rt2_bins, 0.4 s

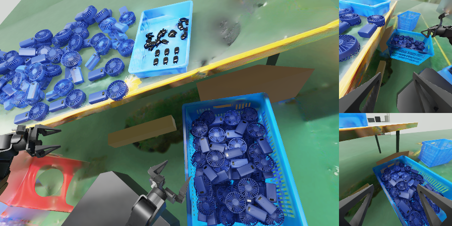R 436 -228 -78, 93 2 -36, 1 -100 -2, 99. L 267 231 29, 68 -52 -52, -59 -81 4, 71. Camera 454 -407 561, 21 46 -86, 56 -78 -28

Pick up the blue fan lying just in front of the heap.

0 128 128 128 128 128 128 2 187 165 176 173 148 102 71
